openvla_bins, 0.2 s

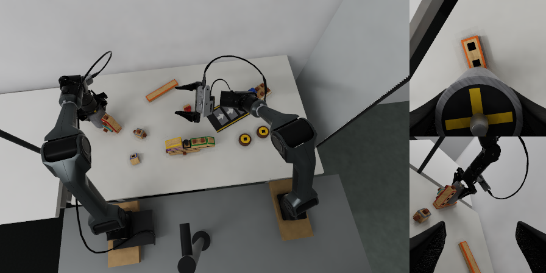R -90 -129 810, -98 -13 14, 7 -92 -38, 88. L -443 -95 920, -13 31 94, 71 -63 31, 70. Camera 908, -2 -37 -93

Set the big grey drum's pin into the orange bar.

128 128 128 128 128 128 239 128 128 130 128 128 128 77
